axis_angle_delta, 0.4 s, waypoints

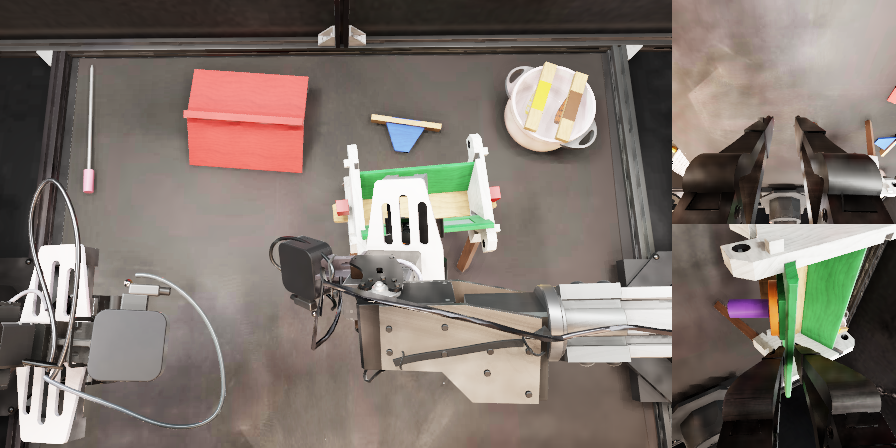R 101 -88 194, 44 -28 -85, 90 8 44, 5. L -3 200 212, 0 -31 -95, 100 0 0, 15. Camera 4 -1 705, 20 1 -98, -1 -100 -1

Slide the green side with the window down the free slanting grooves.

right position: 0.6 0.1 -1.2; rotation: -0.52 -0.70 -0.49 0.9; gripper: 0.0
left position: 0.0 0.0 0.0; rotation: 0.79 -0.10 -0.60 0.2; gripper: 1.6
